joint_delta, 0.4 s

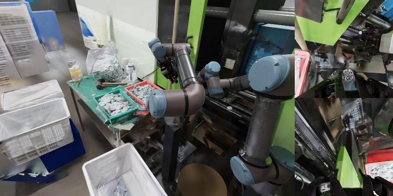R joints 151 -78 115 -166 -88 -10, 191 330 222, 29 58 -77, -94 34 -9, 50. L joints 144 -144 128 -66 -120 -129, 54 386 288, 32 -39 -86, 3 -91 42, 29. Camera -730 -274 823, 52 65 -56, 78 -63 0

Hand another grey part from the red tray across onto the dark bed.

R563439518480606271501 L500500500500500500489
